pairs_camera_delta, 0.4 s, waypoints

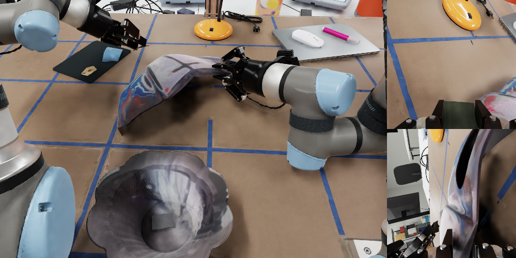R 63 -152 677, -61 -28 74, 14 88 45, 22. L -162 -254 779, 68 20 71, 72 -3 -69, 38. Camera 481, -1 -68 -73

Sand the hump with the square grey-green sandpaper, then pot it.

R: grip=-22 | L: position x=+57 y=+18 z=-5 rotation rx=-6.1 ry=-1.8 rz=-5.1 grip=-37
